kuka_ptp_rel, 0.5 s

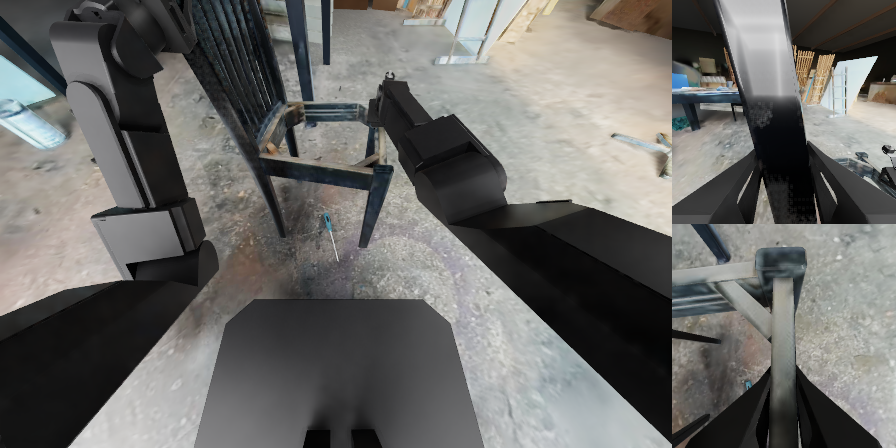R joints -62 -3 23 -31 -18 -21 56, 837 -139 425, 57 -7 -82, -11 -99 1, 22. L joints 37 -16 6 104 23 -6 -45, 683 284 727, 98 -12 13, -12 -99 1, 47. Torso joints 300. Base. Camera 218 23 807, 50 -2 -86, 0 -100 2

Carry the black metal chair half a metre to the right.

R: PTP_REL {A1 0.26, A2 -0.44, A3 -0.76, A4 5.54, A5 -1.33, A6 1.42, A7 -5.36}
R: GRIP(0.0)
L: PTP_REL {A1 -4.21, A2 0.87, A3 0.03, A4 -0.02, A5 -0.79, A6 -0.63, A7 4.60}
L: GRIP(0.8)
SET_base({forward 0.1, left 0.0, turn_left 0.06})
